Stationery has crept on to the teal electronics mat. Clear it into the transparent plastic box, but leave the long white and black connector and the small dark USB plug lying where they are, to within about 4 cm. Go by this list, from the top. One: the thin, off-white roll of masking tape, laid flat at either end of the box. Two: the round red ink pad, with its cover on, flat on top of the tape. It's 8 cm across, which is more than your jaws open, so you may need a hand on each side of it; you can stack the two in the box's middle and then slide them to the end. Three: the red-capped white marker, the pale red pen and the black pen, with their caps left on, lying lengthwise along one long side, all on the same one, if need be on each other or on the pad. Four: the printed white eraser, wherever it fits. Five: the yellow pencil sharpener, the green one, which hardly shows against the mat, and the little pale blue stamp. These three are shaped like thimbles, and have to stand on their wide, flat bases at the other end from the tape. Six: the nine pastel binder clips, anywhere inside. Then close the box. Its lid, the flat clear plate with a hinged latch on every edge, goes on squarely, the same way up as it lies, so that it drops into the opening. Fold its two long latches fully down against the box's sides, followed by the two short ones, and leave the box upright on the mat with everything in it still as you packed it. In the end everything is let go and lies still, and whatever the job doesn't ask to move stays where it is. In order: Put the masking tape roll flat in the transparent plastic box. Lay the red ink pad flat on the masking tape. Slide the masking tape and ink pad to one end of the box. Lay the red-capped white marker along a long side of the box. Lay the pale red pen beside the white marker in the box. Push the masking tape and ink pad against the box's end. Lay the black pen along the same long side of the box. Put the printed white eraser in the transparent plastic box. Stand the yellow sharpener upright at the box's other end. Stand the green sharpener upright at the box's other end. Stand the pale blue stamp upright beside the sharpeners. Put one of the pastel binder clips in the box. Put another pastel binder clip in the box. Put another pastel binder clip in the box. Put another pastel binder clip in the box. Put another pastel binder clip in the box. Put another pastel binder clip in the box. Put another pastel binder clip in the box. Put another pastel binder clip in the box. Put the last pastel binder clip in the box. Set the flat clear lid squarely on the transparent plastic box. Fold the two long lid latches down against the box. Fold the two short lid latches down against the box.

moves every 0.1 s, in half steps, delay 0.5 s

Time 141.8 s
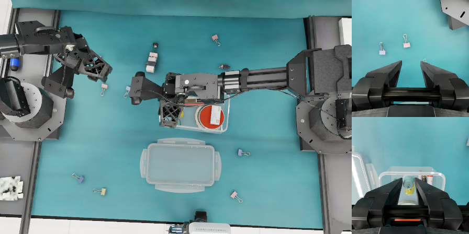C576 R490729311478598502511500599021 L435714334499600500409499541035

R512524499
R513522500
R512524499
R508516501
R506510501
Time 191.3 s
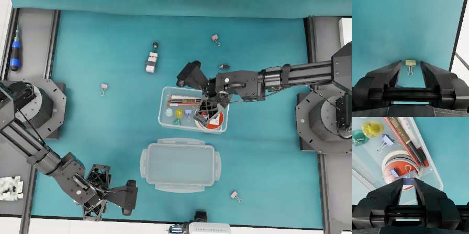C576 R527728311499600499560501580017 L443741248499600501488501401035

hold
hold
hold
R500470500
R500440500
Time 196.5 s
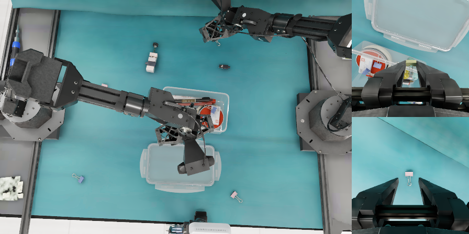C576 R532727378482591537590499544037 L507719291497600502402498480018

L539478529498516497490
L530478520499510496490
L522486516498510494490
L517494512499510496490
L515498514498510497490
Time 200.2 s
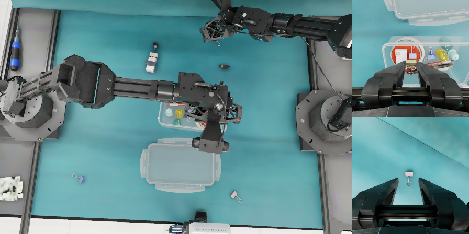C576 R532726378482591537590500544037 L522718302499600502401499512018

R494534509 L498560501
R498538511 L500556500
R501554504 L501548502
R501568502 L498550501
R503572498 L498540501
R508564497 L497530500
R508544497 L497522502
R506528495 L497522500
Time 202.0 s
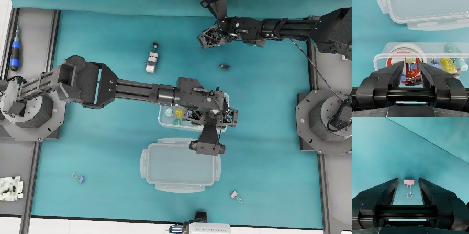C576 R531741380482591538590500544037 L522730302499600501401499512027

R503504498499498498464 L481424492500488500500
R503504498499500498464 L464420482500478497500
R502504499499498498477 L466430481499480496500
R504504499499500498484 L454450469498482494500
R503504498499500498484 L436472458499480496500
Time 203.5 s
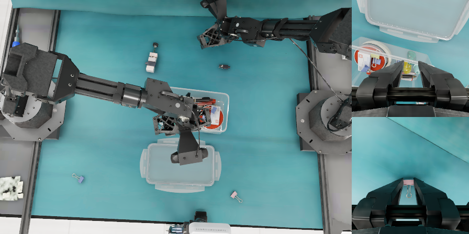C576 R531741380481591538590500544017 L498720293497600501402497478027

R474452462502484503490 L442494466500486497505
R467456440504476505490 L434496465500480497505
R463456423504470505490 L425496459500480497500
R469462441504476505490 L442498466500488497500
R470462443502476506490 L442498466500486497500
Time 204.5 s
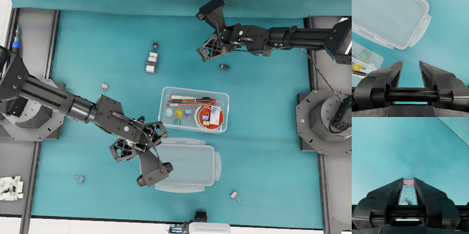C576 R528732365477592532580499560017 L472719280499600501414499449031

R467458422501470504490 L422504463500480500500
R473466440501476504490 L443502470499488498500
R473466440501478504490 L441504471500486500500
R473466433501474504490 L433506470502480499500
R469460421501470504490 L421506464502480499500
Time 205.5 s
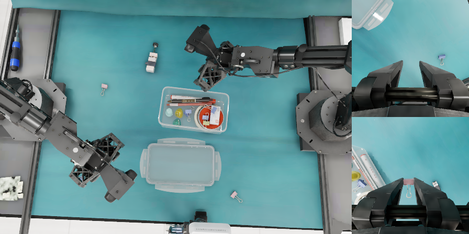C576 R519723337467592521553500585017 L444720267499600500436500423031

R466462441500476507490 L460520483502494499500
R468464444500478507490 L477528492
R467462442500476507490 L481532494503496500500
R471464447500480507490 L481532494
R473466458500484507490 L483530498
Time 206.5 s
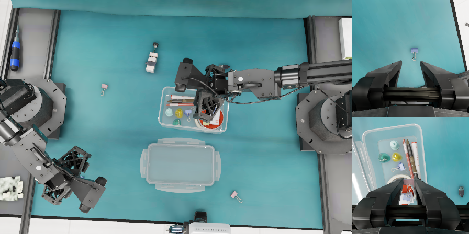C576 R513717314463592509523499597017 L427725258500600499451500413035

R490508483500488503490 L492512503
R491506484500490503490 L494510502
R490502487500492503490 L498506501
R492498489 L498502501
R493494490
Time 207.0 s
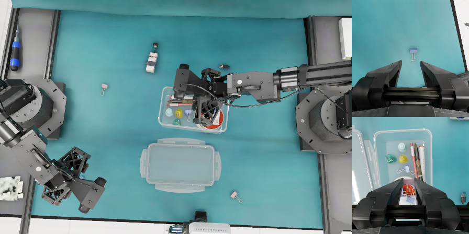C576 R511717312460591507516500599017 L427725258500600500451500413035

R491492492
R492494493
R494494492
R492492493
R494494495
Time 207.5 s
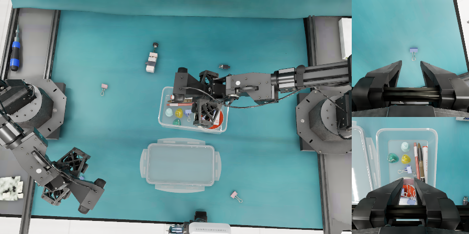C576 R510719311460592505513500599017 L426726259499600501450501413035

R496494498
R497494500
R497494500
R497496500
R497494500
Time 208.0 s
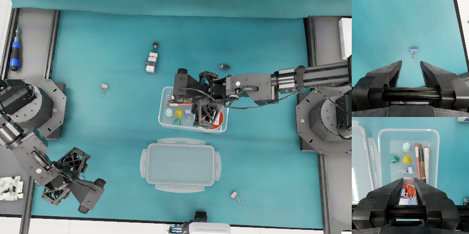C576 R510719310460591504512500599017 L426726259499600501450501413035

R497496500
R497496500
R498496501
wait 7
R499518498 L495520494500496500500
R496534495 L493538490500492500500
R499558498 L493560490
R505580496 L496570495
R509578498 L500564500
R510570497 L498554501
R513548498 L498532501
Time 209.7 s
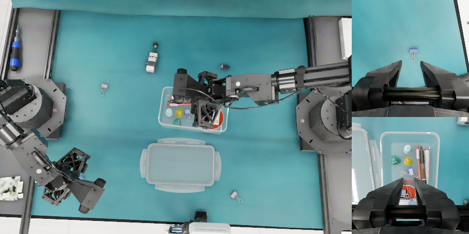C576 R508719310457590504511500599017 L426729258500600501452501412035

R512530496 L500516503
R510520497 L497508502
R510518497 L497506502
R513520498499502496514 L498504504
R512518499499502496511 L498504501
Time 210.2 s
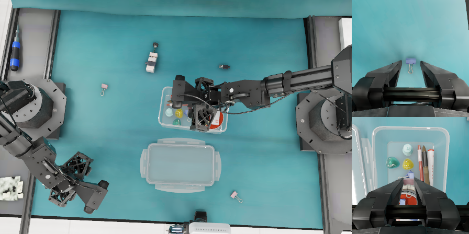C576 R508730310457590505511500599017 L425741257500600501453501412035

R509514498499502496508 L498504501
R504508499
R504504499
R503502500
hold
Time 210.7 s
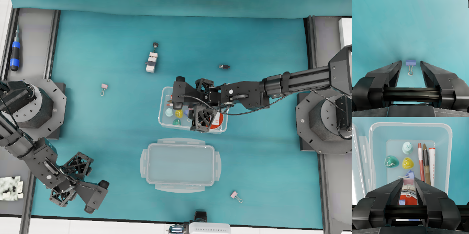C576 R509732310458591505511500599027 L425741257500600501453501412035

hold
R500472500 L500500500500500500464
R500446500 L500500500500500500464
R499416496500502500500 L500500500500500500479
R498402491500506500500 L500500500500500500483
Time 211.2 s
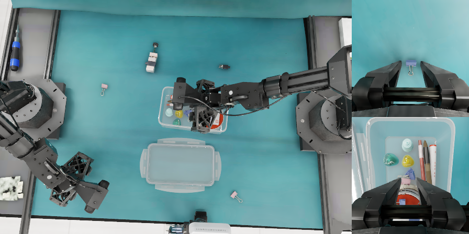C576 R509733310459591505512500599027 L425741257499600501453501412035

R499406488500506500500 L500500500500500500483
R517434470499510498500 L500500500500500500483
R533460453499512496500
R546478438500512493500
R535488456501506494500
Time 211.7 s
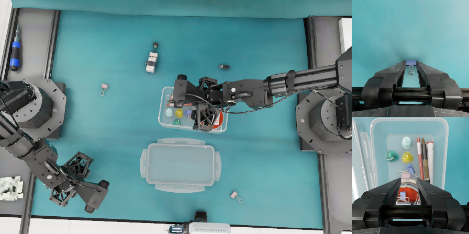C576 R511724309463593505514500599027 L425741257499600501453501412018

R537490460501508494500 L500480500
R546492458500512493500 L500460500
R554492445498512491500 L503442498
R537492460498506494500 L507454492495500496490
R536492461498508494505 L523454498492496493490
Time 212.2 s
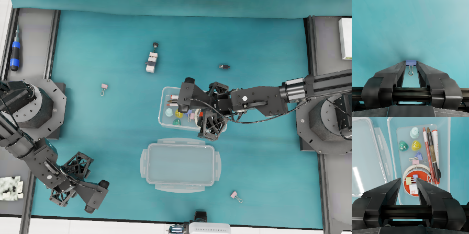C576 R519716299469595507524500597027 L425741258499600502453501412018

R545494457497512492505 L539448506493494490490
R554492442498512491500 L556440511493492490490
R537494460498506494500 L544454509494494492490
R537494462498508494500 L555468517494494492490
R543494458497512492500 L570474520494494489490
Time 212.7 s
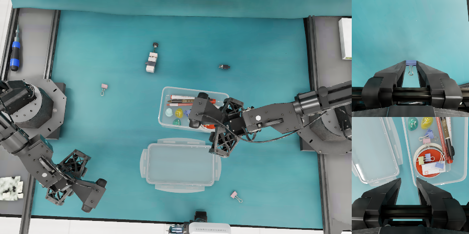C576 R527716290475596508532500595029 L424735259499600502453501412018

R554494445497514490500 L586474528494492489490
R541496457498508494500 L567480520496494491490
R539496459498508494500 L566482521496494491490
R545496457497512492500 L572482523496494491490
R555496444496512491500 L586480531494492489490
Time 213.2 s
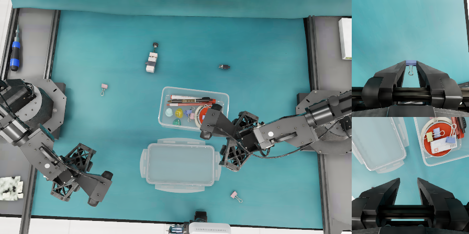C576 R537715280482598508541500591031 L433728263503600500457501410018

R540498460497508492500 L565484524497494492490
R540498460497508492500 L565486524497494492490
R544496455496512491500 L574484525496494491490
R554496442496512491500 L587480533494492489490
R538496457496508495500 L566484525497492492490
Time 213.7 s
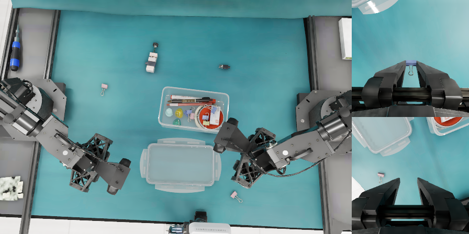C576 R548714268488599507550500587031 L447726268508600497461501408018

R536494458495508494505 L566482525497494492490
R541492455494512495505 L574480525497496490490
R548492444492514493500 L586478535496492488490
R532492456495506496500 L565482527496492491490
R520494470498504497500 L566482528496492491490
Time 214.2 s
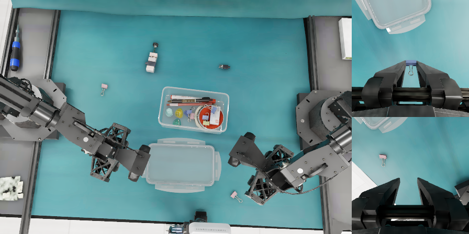C576 R558715258495600505557499582031 L460724275512599496466501406018

R512494476496506498500 L574480529497494490490
R515494474496506498500 L589476536496492488490
R510496480 L566478528497494490490
R503496488 L566478528497494490490
R496496495 L573476528497494490490
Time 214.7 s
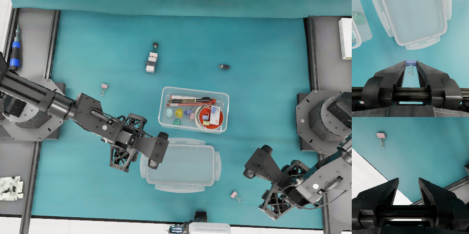C576 R567714250500600502563499577036 L472723280516599495469500405018

R495496496 L588474537496492488490
R495496494 L566476531497494490490
R494496495 L566476531498494491490
R495496496 L574472532499494488490
L584472539499492488490
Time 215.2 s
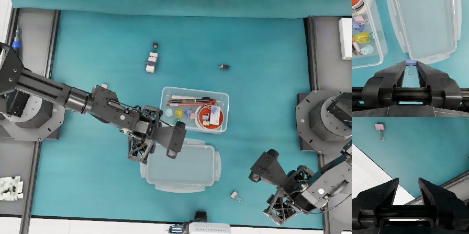C576 R569714247501600500565499576036 L486721285521598494473500404018

L564474532497494490490
L564474532497494490490
L572470533499494488490
L585468541498492487490
L564470535499494488490
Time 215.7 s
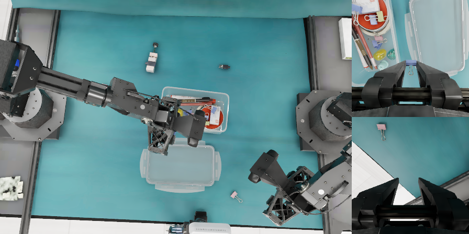C576 R569713246501600500565500576036 L500719291526596494477501403018

L561472535499494488490
L564468532499494488490
L564466532499494488490
L556468531499496488490
L548468527500496490490
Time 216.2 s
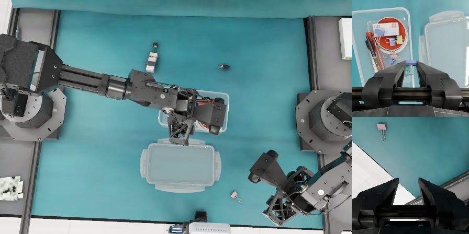C576 R569714247501600500565499576036 L512718298530595495482500402018

L534470519498498491490
L530474517498498491490
L528478517498496491490
L529478518500496490490
L528478517500496490490
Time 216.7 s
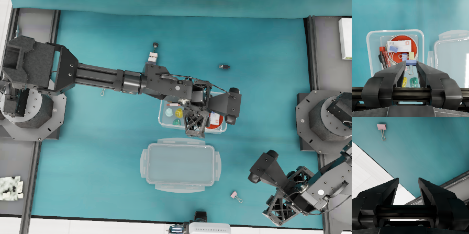C576 R569713246501600500565499576036 L522717302533594495485500401018

L529478518500496490490
L529478518500496490490
L526474518500496490490
L519472516500496490490
L518470514500496490490
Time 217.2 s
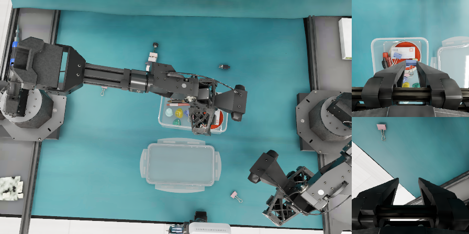C576 R569714246501600500565499576036 L526719303534594495486500401018

L514470512500498490490
L512472513500498493490
L511472512500498493490
L510472510500498493490
L508478507
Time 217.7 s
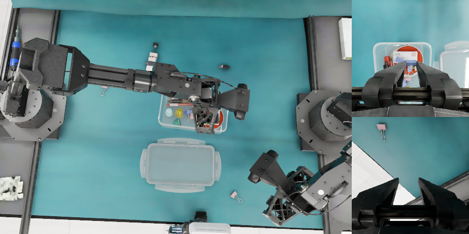C576 R569714247501600500565499576036 L528719304536593495487500401018

L507480502
L503482500
L502486499
L503488500
L499494498
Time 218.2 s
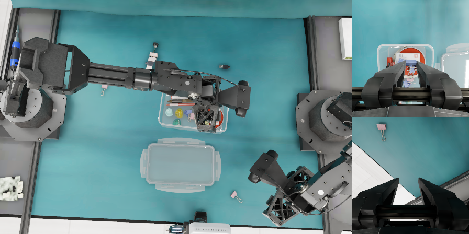C576 R569714247501600500565499576036 L529718306537593496488500401018

hold
hold
hold
hold
hold
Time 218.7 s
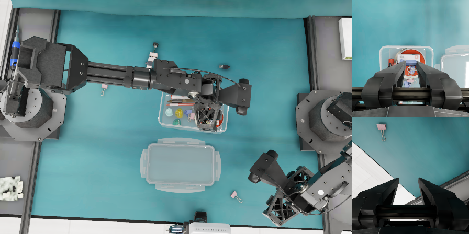C576 R569714247501600500565499576036 L529716306539592496488500401018

L498532501
L498562504
L496572501
L494576502
L493562500500500507490
L493548500500500507490
L492538499500500507490
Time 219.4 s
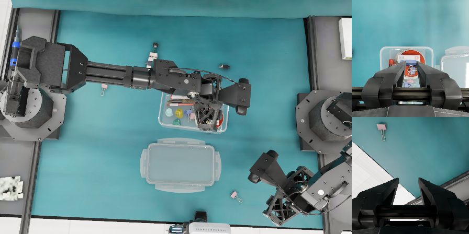C576 R569714247501600500565499576036 L530717306541591496488500401018

L492536499500500507490
L492536499500502507514
L492536499500502507510
L493528500500500507507
L497514500
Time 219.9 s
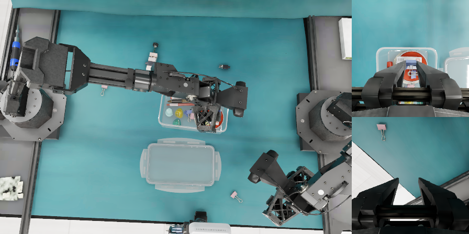C576 R569714247501600500565499576036 L530722306542591496488501401018

L497508500
hold
hold
hold
L501470502
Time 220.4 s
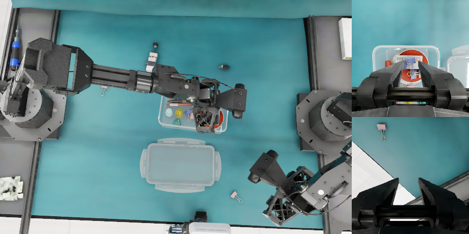C576 R569714246501600500565499576036 L529727306539592496488500401027

L503438500499498498500
L479432508501482502500
L455430516502468503500
L433446520501466504500
L422466519501468504500
L431482514501476504500
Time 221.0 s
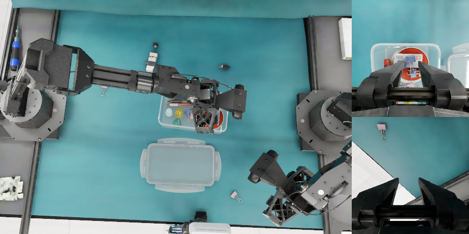C576 R569713246501600500565499576036 L528726306536593495488500401027

L432484516501476504500
L426486518499472506500
L433486517501476504500
L430488517499476506500
L424490525499472506500
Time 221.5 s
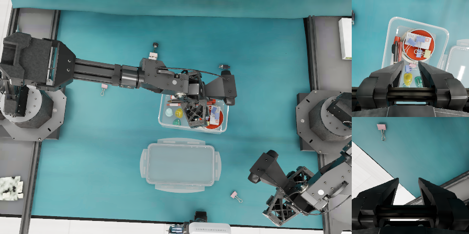C576 R569713246501600500565499576036 L514719311530595505516500401027

L431492524499474506500
L428494527499472506505
L422496526498470507505
L430496523498474507500
L426498525498474507500
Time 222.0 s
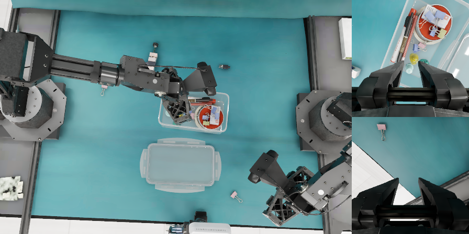C576 R569713246501600500565499576036 L500719314524597509534500406027

L421500524496472508500
L428500524498474507500
L427500522495472506500
L420504523495470506500
L427504522495472506500
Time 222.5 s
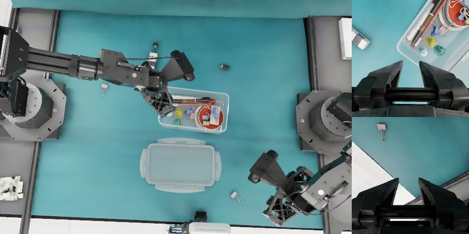C576 R569713246501600500565499576036 L485719319517598511554500416031

R483504500 L425504523496472508500
R466510501 L420506523493470508500
R459510498 L426506521493474508500
R447514499 L427506519493472508500
R432516499 L423508520493470508500
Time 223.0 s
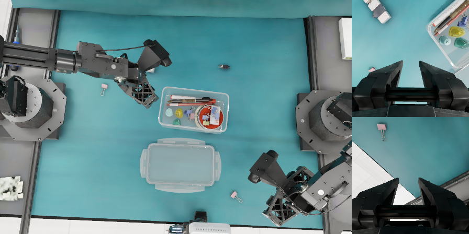C576 R569713246501600500565499576036 L469718323510599511571500430031

R429518498 L424508519493472508500
R430520500 L430512517493474508505
R440522500 L441516514494476505505
R450522497 L450518510494478505500
R458516497 L459518508495482506500
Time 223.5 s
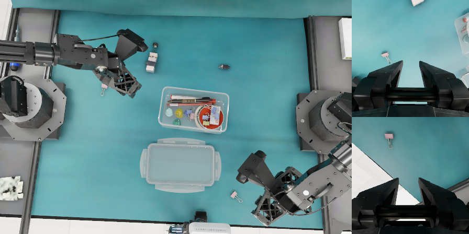C576 R559716246501600500565499576036 L454718328505600507584500446031

R470512497 L469516506496488505500
R482512499 L477520502496488505500
R492514499 L483524500496488505500
R497516500 L486526501496490505500
R498516501 L488526501496492505500
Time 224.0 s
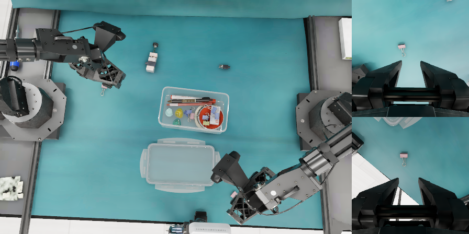C576 R546721247501600500566499575036 L442720331502600503593500463035

R501516504 L487528500495490506500
R505518506 L484530499495490506500
R505518506 L486528498496492505500
R505514506 L486524498498494507500
R506508505 L489518498498498507500
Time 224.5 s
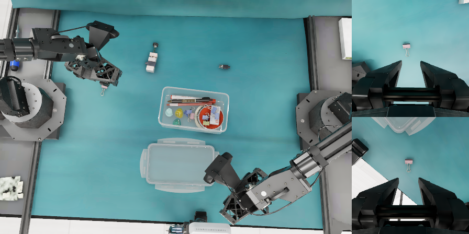C576 R543724246500600500566500575036 L441722332502600502595499469035

R506504505 L489514498498500507500
R506504505 L490512497498500507500
R505504504 L490512497
R507504502 L489514498498500507500
R505502504 L493510498
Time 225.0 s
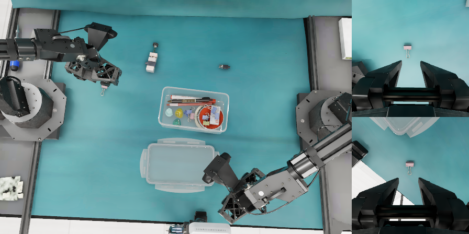C576 R543726246500600499566500575036 L440725332501600501596499474035

R502502503 L494506499
L496502498
L497500500
hold
hold
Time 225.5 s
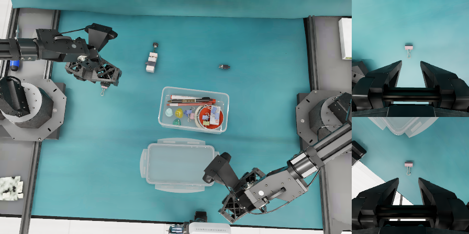C576 R544727247501600500566500576036 L439726332499600500597501474035

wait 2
R494518502
R488538504
R489560506
R496572505
R501564502
R503556500
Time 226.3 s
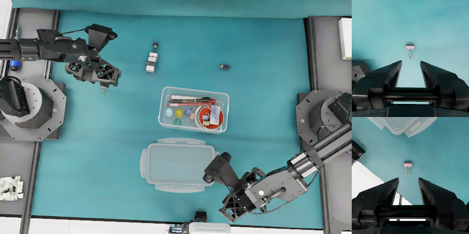C576 R543727247500600500565500576036 L439726332499600500596501474035

R501534502
R503518500
R503508500
R503504500
R503504500
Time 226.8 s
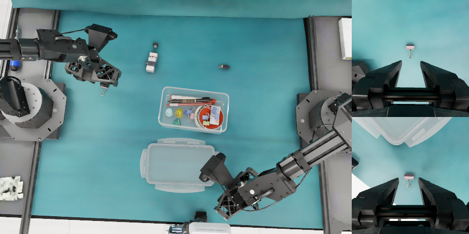C576 R542739247500600499566500575036 L439727332499600500596501474035

R506506501
R503504500
hold
R502502499502502499465
R500500500500502500465
R502500499500502500478
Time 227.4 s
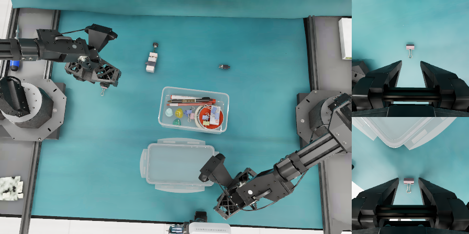C576 R542741248501600500566500575036 L439727331499600500596501474035

R500498497500502500484
R499498498500502500484
R502500499500500500484
R497472510
R493444520
